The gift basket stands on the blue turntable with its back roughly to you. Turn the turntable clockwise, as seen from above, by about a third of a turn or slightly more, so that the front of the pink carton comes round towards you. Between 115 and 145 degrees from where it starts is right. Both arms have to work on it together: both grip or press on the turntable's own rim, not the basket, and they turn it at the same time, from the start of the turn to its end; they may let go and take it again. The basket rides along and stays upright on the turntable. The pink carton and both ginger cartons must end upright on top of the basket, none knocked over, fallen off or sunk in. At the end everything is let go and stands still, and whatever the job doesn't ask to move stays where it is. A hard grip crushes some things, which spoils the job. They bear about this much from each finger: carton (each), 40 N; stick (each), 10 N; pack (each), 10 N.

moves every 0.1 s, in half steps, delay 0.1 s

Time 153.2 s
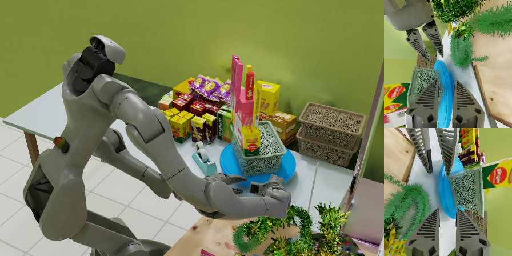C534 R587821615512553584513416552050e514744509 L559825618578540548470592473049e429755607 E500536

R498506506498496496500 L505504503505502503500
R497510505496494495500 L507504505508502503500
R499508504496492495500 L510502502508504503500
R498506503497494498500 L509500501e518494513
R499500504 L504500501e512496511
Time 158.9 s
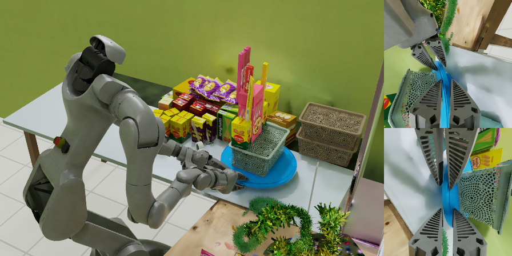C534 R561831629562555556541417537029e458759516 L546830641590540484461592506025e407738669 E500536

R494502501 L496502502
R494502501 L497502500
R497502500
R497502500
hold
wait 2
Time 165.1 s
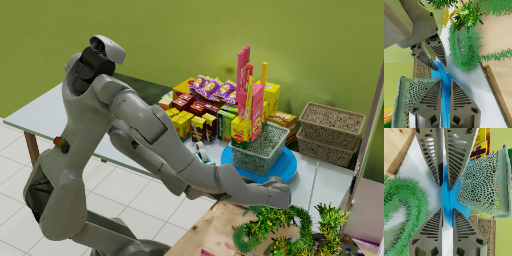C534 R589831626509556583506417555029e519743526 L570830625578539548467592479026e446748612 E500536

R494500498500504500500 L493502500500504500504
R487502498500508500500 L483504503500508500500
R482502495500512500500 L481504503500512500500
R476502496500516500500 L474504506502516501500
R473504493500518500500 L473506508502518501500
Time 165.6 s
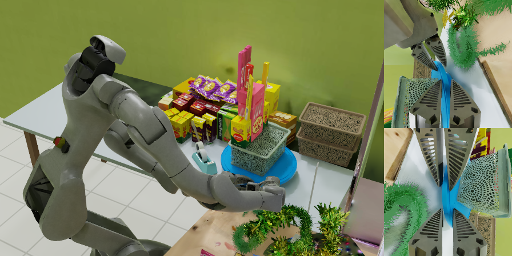C534 R586831626515556582510417555029e512747518 L568830626581539543466592480025e438752619 E500536

R469504493502520501500 L470506508500520500500
R467504492502522501500 L467506509500522500500
R463504494499522502500 L465506512502524501500
R463504496499522502500 L466506513502524501500
R463504496499524502500 L467506516502522501500
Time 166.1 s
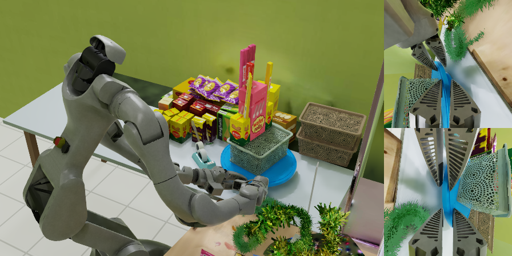C534 R579831625529555578519417552029e496753507 L561830629588539528463592487025e423755636 E500536

R465504498499524502500 L467506516499522502500
R464504499500522500500 L470508515499522502500
R466502500500522500500 L471506517499524502500
R466502500500524503500 L472506519500524500500
R466500503500524503500 L472506522500522500500
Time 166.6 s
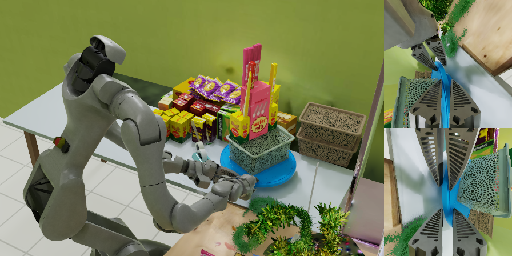C534 R571831626544555571529417547029e479757505 L554830633592539510461592495025e412750652 E500536

R467500506499524502500 L474504523499522502500
R468500507500522500500 L475504522499520502500
R479498502502514501500 L484504516500512500500
R483498503500512503500 L488504514500512500500
R483498503499512502500 L488502514500512500500
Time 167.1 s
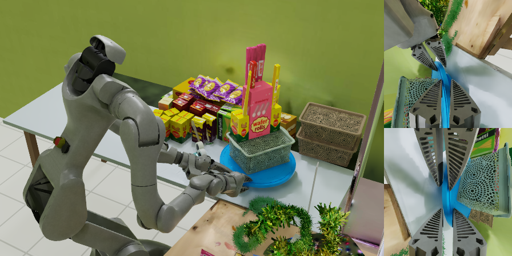C534 R565831628555556563536417542029e466759510 L549830638592539495461592501025e408743663 E500536

R482498505502512501500 L489502516502512501500
R486498502502510501500 L491504513499510502500
R488498504500508500500 L492504511499508502500
R488498504500508500500 L491504509500506500500
R489500502500508500500 L491504509500506500500
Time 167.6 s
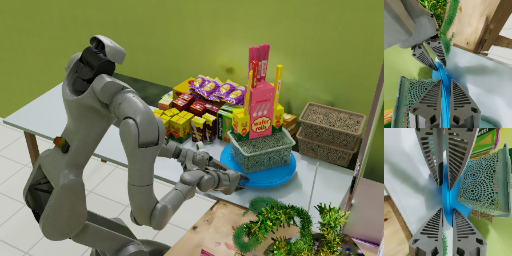C534 R562831629560556558540417539028e461759514 L547830640591539487461592504025e408739668 E500536

R489500502499508502500 L491504509500506500500
R492500501499506502500 L493504507
R494500498 L495504504
R497500498 L497504500
L497504500
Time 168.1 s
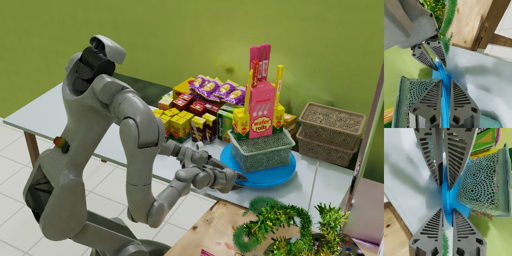C534 R560831630562556555542417537028e458759517 L546830642591539484462592506025e408738669 E500536

L497504500
R497500498 L497504500
L497504500
L499504502
L499504502
L499504502
L499504502
L499504502
L499504502
L499504502
R498500499500500500522 L499504502499502502526
R498500499500500500522 L499504502499502502526
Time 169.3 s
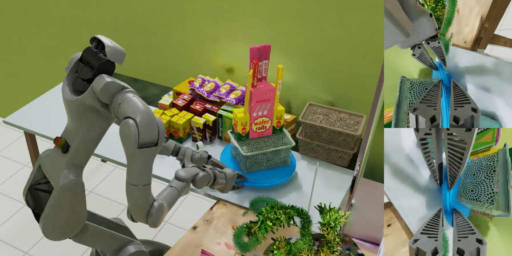C534 R560831630562556555542417537032e458759517 L546831642591539483461592506030e408738669 E500536

R500500500500500500514 L502498501500500500514
L502496497
hold
hold
hold
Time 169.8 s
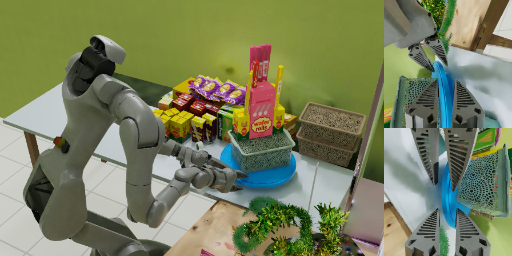C534 R560831630562556555542417537049e458759515 L546831642590540483461592506048e407738669 E500536

R496486485500494500500 L487492501500494500500
R493472471501490498500 L474484499500490500500
R509468452500478500500 L478484480502478501500
R521468446499466502500 L486486461500468503500
R520476461498476499500 L493488461498478499500
R527488472497474498500 L511492459498476499500
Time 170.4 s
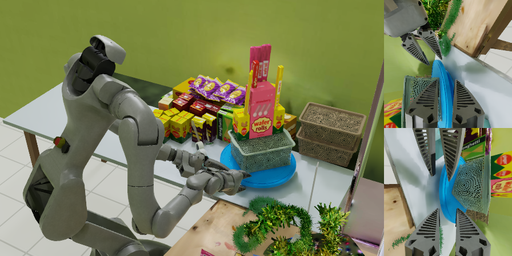C534 R563823622552555565536417542049e466757501 L542828638591541498459591500048e402742663 E500536

R544490475498464499500 L528492453501466498500
R573488473498460496500 L542490437500462497500
R576494482500462497500 L548494441498462499500
R580490487501464496500 L553492449498464499500
R572488494500470497500 L550490457498468499500
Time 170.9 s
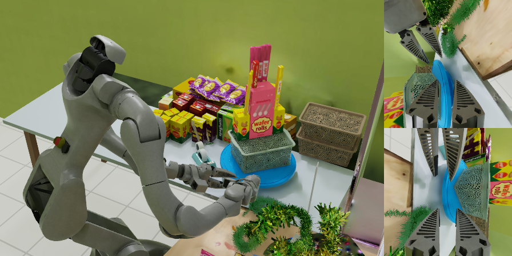C534 R573823616529556578521417552049e489751495 L549828628588541526461591488048e411755641 E500536

R560486498500476497500 L541488465500476497500
R550484506502482497500 L537488475500482497500
R541490507501486498500 L534490487501484498500
R535492510501490498500 L530492492501488498500
R529488511501492498500 L525494493498490499500
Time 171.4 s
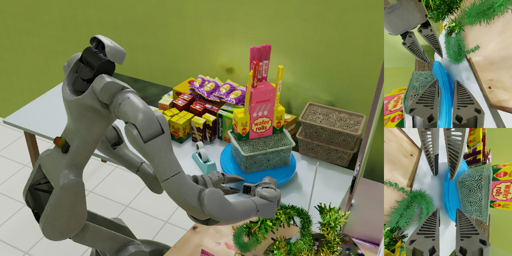C534 R583824616515556581511417555049e508746504 L558828621581540542464591481048e427756620 E500536

R522490510501492498500 L519496497498492499500
R520490509501494498500 L515494496501492498500
R516492509503494500500 L513496499501494498500
R514492508 L512496496498494499500
R517492507500496500500 L514496498
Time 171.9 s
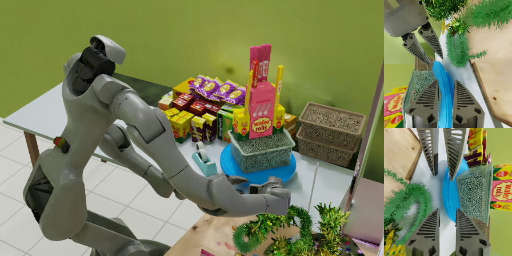C534 R587824617510556582507417555049e515744511 L561828620579540547466592479048e434754613 E500536

R513494506500494500500 L515494496500496500500
R511490508 L510496500
R510488507 L506494499
R504492505 L503496502
R500496503 L503496502
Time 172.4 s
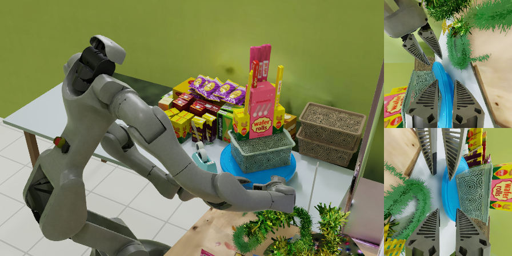C534 R589824617508556582506417556049e519742516 L563828619578540548466591478048e438752610 E500536

R500496503 L502496504
L500498503
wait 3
R499518519 L515504513
R500538539 L532510525501498498500
R507532546503502500494 L539510520500500497494
R512518542503502500494 L539510510498502499494
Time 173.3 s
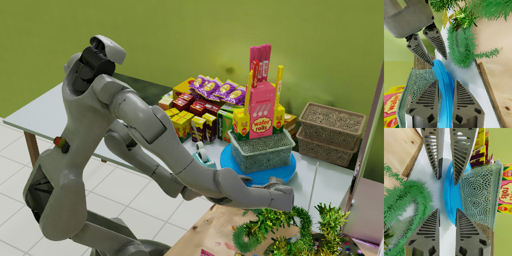C534 R588829622507556582506417556048e520742522 L566829624577540550467592478047e442750610 E500536

R510508524501502498488 L525504503500502500488
R510496514501502498488 L513496495500502500488
R505498503500500500488 L505498493498500499488
R504498501500500500488 L503498495498500499488
R503496502501500498488 L506496495501502498488
